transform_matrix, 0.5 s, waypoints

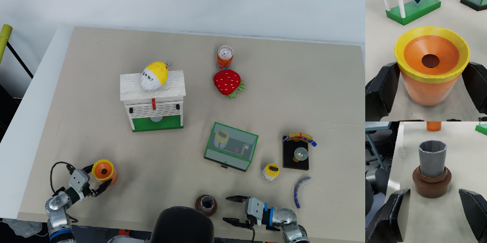R 162 -121 53, 15 94 -31, 99 -16 -1, 61. L 247 287 51, 73 -60 -34, -63 -78 1, 67. Camera -34 12 1058, 44 3 -90, 7 -100 1
right matrix: 0.056 0.987 0.153 0.162 0.302 -0.163 0.939 -0.121 0.952 -0.006 -0.307 0.053; gripper: 0.061
left matrix: 0.265 -0.631 0.729 0.247 -0.209 -0.776 -0.595 0.287 0.941 0.006 -0.338 0.051; gripper: 0.067

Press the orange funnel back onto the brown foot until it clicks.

right matrix: 0.057 0.986 0.154 0.162 0.302 -0.164 0.939 -0.121 0.952 -0.007 -0.307 0.053; gripper: 0.062
left matrix: 0.260 -0.674 0.692 0.251 -0.227 -0.739 -0.635 0.268 0.939 0.008 -0.345 0.088; gripper: 0.057
